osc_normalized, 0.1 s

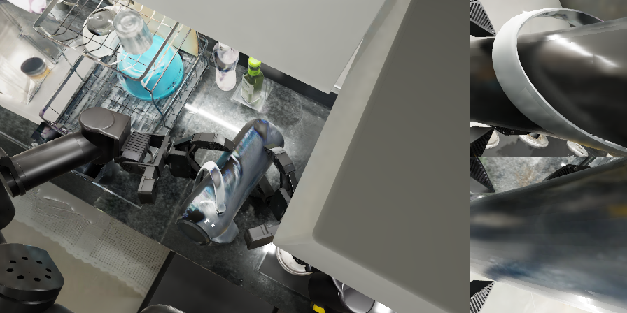R 432 64 210, 57 78 -27, 41 2 91, 103. L 384 91 230, 35 -94 6, -42 -21 -89, 103. Camera 216 15 1012, 22 12 -97, 47 -88 0

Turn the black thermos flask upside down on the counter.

[-0.020, -0.004, 0.050, -0.011, -0.107, 0.000, -0.22, -0.024, -0.004, 0.025, -0.009, -0.108, -0.003, -0.24]
